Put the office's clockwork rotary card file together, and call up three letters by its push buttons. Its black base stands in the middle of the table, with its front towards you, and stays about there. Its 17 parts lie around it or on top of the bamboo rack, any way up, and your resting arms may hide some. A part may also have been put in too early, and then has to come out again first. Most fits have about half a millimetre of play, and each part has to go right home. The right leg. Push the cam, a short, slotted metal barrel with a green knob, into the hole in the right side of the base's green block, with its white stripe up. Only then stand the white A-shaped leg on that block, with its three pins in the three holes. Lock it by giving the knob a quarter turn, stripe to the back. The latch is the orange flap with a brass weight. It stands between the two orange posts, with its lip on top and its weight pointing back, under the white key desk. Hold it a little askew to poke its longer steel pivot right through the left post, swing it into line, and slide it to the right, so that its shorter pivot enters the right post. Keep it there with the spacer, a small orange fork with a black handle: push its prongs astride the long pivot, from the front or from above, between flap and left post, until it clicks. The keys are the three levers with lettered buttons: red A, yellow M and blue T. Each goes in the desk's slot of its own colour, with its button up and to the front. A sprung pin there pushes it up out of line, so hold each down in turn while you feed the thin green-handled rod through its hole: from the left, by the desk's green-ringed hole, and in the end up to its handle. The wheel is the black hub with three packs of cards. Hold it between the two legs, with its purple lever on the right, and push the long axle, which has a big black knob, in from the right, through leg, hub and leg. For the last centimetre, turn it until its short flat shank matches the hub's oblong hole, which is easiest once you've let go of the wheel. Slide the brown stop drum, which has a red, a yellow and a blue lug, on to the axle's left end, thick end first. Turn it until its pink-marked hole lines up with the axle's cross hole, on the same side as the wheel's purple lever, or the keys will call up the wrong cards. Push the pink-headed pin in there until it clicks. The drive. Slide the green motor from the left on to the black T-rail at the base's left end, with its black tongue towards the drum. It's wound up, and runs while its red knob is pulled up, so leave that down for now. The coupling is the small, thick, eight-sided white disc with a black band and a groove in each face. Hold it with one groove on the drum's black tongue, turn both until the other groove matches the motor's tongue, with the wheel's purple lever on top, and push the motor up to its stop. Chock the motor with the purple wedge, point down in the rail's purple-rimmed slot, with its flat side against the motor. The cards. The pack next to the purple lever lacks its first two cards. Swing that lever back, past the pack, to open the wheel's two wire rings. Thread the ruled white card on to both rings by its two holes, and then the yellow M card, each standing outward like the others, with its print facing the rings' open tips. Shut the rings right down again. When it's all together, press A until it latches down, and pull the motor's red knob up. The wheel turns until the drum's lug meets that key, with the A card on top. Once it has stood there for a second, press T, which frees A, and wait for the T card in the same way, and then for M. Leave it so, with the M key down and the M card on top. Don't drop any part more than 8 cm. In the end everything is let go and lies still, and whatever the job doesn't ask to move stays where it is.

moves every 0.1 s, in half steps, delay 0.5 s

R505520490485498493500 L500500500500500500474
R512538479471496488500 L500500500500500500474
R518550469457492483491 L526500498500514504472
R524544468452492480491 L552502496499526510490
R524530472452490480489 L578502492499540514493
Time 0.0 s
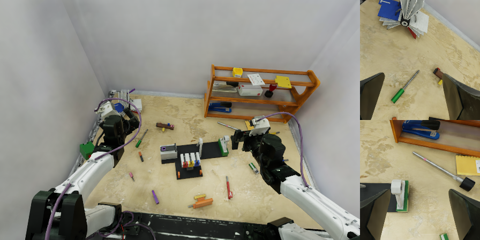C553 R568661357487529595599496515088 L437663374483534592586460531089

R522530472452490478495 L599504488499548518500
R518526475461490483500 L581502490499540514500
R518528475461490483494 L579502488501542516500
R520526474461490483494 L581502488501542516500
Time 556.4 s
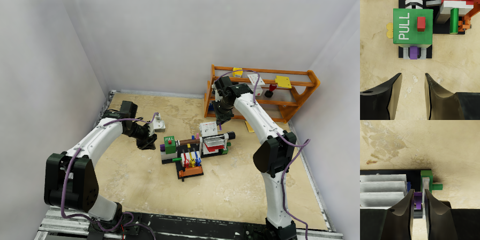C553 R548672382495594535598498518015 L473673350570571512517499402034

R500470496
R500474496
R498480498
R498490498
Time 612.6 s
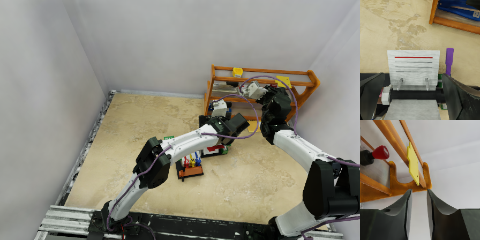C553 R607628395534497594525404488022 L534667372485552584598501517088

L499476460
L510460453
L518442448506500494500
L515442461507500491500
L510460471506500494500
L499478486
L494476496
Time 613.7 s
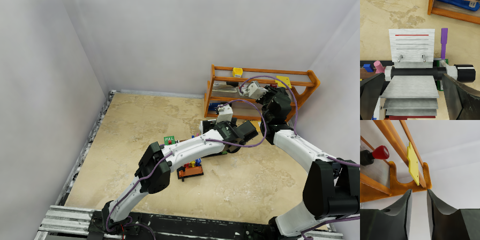C553 R607628395534497594525404488022 L537663362485552584599503516088

L500476500
L500480500
L500488500
hold
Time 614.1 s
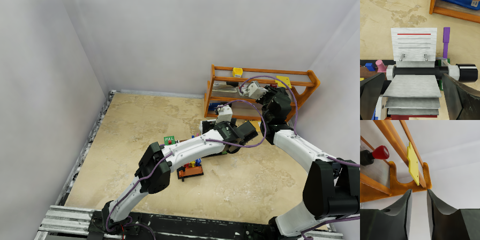C553 R607628395534497594525404488022 L536663361484552584599503517088

hold
L502508498
L502508498
L502508498
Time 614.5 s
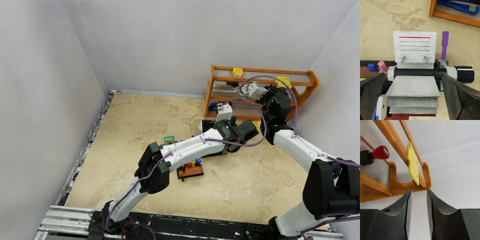C553 R607628395534497594525404488022 L536660362484551584598501518088

L502508500
L502508500
L502508500
L502506500
L502506500
R505504510495502484500 L502506500
R510508519490502469500 L502506500
R514518531487504459500 L502506500
R519526539485504457500 L502506500
R521512539489502465500 L502506500
R519492537496502474500 L502506500
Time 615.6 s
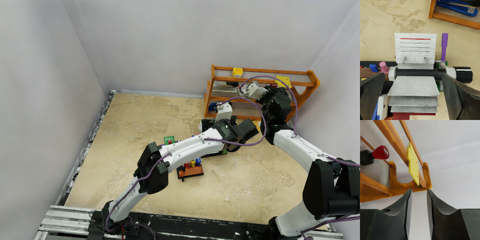C553 R607628395534497594524404488022 L536659362484551585598500518088

R515468535505500486500 L502506500
R511458533509498491500 L502506500
R510464531510498495500 L502506500
R512472529506498498500 L502506500
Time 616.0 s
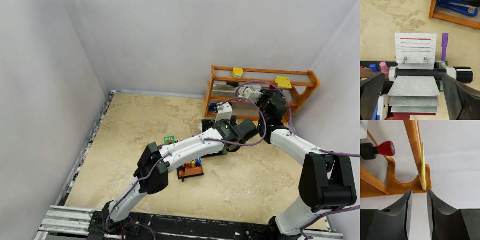C553 R608635399535501594509400497022 L536659362484551585598500518088

R510478525 L502506500
R510478525 L502504500
R508482523 L502504500
R510484525504500498500 L502504500
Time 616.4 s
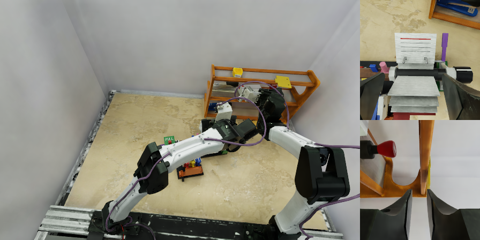C553 R610636403535500594501400500022 L536659362484551585598500518088

R508488521 L502504500
R507490515
R505486510
R505482508
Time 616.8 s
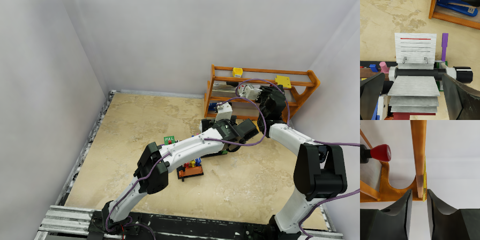C553 R611634406535498594501400498022 L536659362484551585598500518088

R505482508
R505482508
R505486508
R502494504
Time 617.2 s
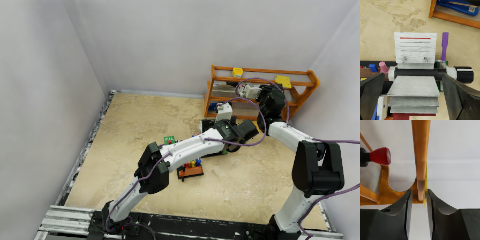C553 R612635408535498594501400498022 L536660362484551584598501518088

hold
R500506502
R500504500
R500504500
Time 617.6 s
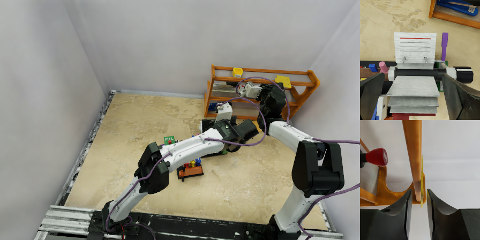C553 R612633408535497594500400496022 L536660362484551584598501518088

hold
hold
hold
R500498500500500500492
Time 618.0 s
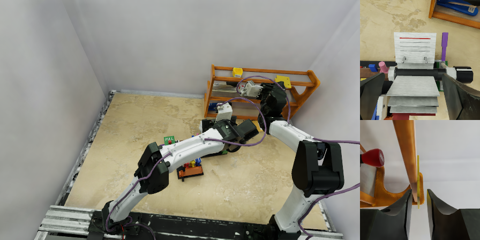C553 R613632409535496594500400496022 L536660362484551584598501518088

R500498500500500500492
R500498500500500500479
R500496500500500500485
R500496500500500500492
hold
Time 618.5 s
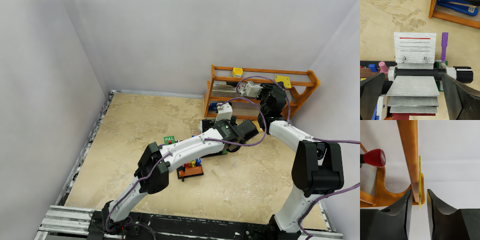C553 R613633409535497594500400497020 L536660362484551584598501518088

hold
hold
R500492496
R500488494
